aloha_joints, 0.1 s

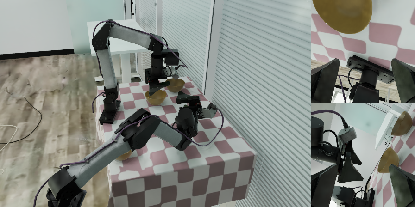R joints 44 164 118 69 -42 89, 371 243 140, 3 95 30, 31 27 -91, 86. L joints 6 83 65 -73 -16 -12, 199 369 135, -3 28 -96, 30 -91 -27, 86. Camera 336 -804 725, -8 86 -50, 100 9 0
[0.096, 1.452, 1.141, -1.267, -0.281, -0.212, 0.99, 0.766, 2.860, 2.065, 1.209, -0.730, 1.553, 0.99]

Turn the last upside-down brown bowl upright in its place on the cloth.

[0.094, 1.446, 1.143, -1.267, -0.280, -0.213, 1.00, 0.766, 2.860, 2.065, 1.209, -0.730, 1.553, 1.00]
